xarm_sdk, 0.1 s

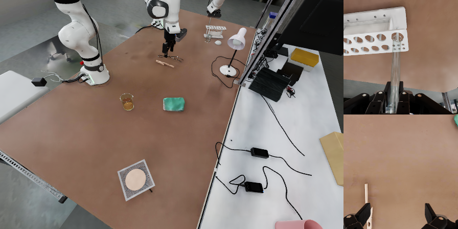R 435 -241 190, 0 0 -100, -2 -100 0, 89. L 502 591 211, -26 66 -71, -93 -36 1, 18. Camera 825 -1092 760, -20 55 -81, 90 43 7
right.set_servo_cartesian([434.7, -241.1, 190.0, 179.7, 0.0, -1.1])
right.set_gripper_position(848)
left.set_servo_cartesian([502.0, 590.6, 211.0, 179.6, 45.1, -69.2])
left.set_gripper_position(171)

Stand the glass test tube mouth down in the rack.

right.set_servo_cartesian([434.7, -241.1, 189.9, 179.7, -0.1, -1.1])
right.set_gripper_position(845)
left.set_servo_cartesian([503.2, 590.3, 207.8, 179.4, 46.1, -69.3])
left.set_gripper_position(3)
